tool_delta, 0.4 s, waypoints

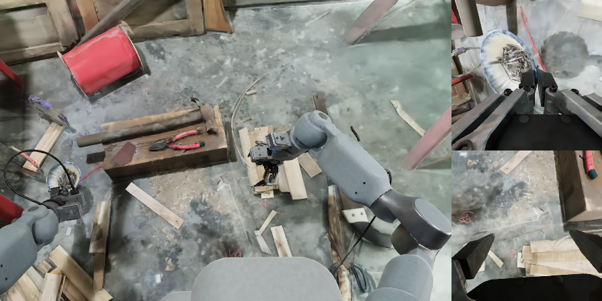R 90 1244 431, -50 86 -9, -18 0 98, 101. L -503 1298 379, -12 83 55, 16 56 -81, 6. Camera 1441, 1 93 37, 100 -1 0

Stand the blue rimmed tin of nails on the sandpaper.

R500500500500500500501 L648450503501502500494
